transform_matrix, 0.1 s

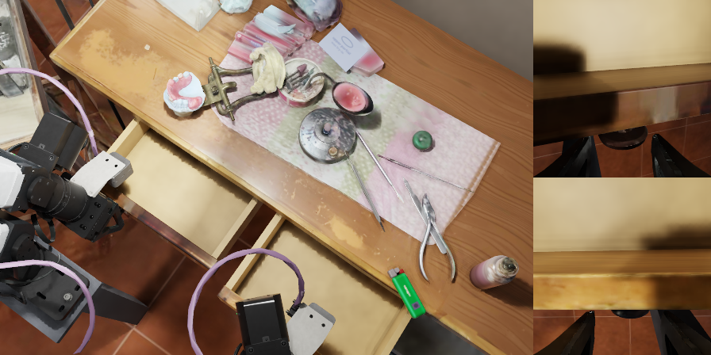R 102 -152 -33, 17 2 -99, -2 -100 -2, 42. L 123 199 -51, 16 -29 -94, -1 -96 29, 40. Camera 92 -133 887, 24 16 -96, 56 -83 0
right matrix: 0.986 -0.022 0.168 0.102 -0.026 -1.000 0.017 -0.152 0.167 -0.021 -0.986 -0.033; gripper: 0.042
left matrix: 0.987 -0.011 0.161 0.123 0.037 -0.956 -0.292 0.199 0.157 0.294 -0.943 -0.051; gripper: 0.040

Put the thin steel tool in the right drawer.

right matrix: 0.999 -0.015 0.046 0.092 -0.015 -1.000 -0.004 -0.157 0.046 0.003 -0.999 0.003; gripper: 0.041
left matrix: 0.986 -0.005 0.165 0.124 0.046 -0.952 -0.303 0.198 0.158 0.306 -0.939 -0.050; gripper: 0.038
